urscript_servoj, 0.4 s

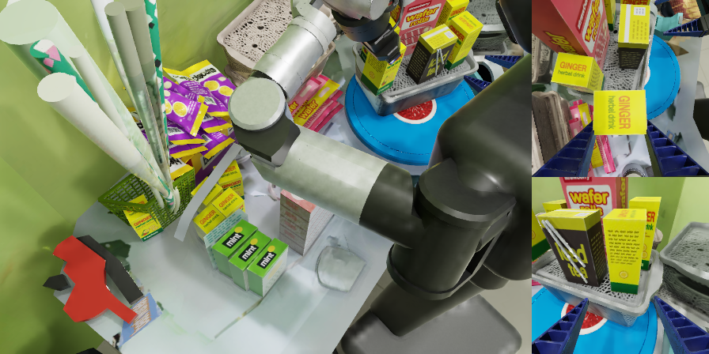R joints 63 -20 -8 -134 42 -19 -24, 218 -322 160, 96 8 -26, 8 -100 0, 84. L joints -85 38 -54 -97 93 73 108, 345 -100 263, -5 -55 -84, -100 9 0, 56. Camera -19 517 1014, 35 -29 -89, -64 -77 0
servoj([1.1076, -0.3443, -0.1446, -2.3464, 0.7269, -0.3328, -0.4235]) # right
rq_move(47) # right
servoj([-1.4890, 0.6687, -0.9463, -1.6981, 1.6198, 1.2783, 1.8913]) # left
rq_move(117) # left

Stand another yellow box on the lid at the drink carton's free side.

rq_move(45) # right
servoj([-1.5778, 0.4618, -0.9600, -1.4432, 1.6774, 1.3300, 2.1245]) # left
rq_move(146) # left
